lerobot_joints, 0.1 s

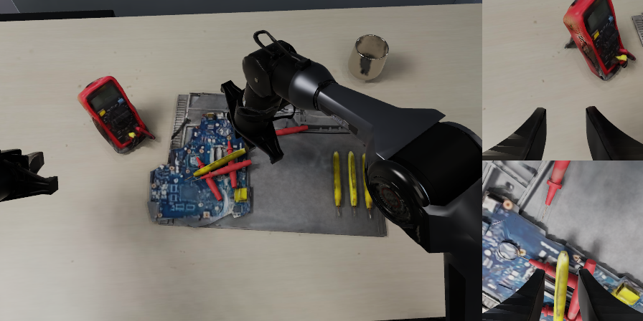R joints 40 123 -94 7 60 91, 365 -30 68, 6 10 -99, -87 -48 -10, 25. L joints 19 61 -34 -51 38 67, 286 311 166, 72 -14 -68, -19 -98 0, 29. Camera -18 -3 715, 46 -2 -89, -4 -100 0
{"right_j1.pos": 39.9, "right_j2.pos": 123.3, "right_j3.pos": -93.8, "right_j4.pos": 6.5, "right_j5.pos": 60.2, "right_j6.pos": 91.2, "right_grip.pos": 26, "left_j1.pos": 18.9, "left_j2.pos": 60.7, "left_j3.pos": -34.0, "left_j4.pos": -50.6, "left_j5.pos": 38.0, "left_j6.pos": 66.6, "left_grip.pos": 30}

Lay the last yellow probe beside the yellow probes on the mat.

{"right_j1.pos": 40.6, "right_j2.pos": 124.0, "right_j3.pos": -95.9, "right_j4.pos": 6.2, "right_j5.pos": 60.6, "right_j6.pos": 94.3, "right_grip.pos": 25, "left_j1.pos": 18.9, "left_j2.pos": 60.7, "left_j3.pos": -34.0, "left_j4.pos": -50.6, "left_j5.pos": 38.0, "left_j6.pos": 66.6, "left_grip.pos": 30}
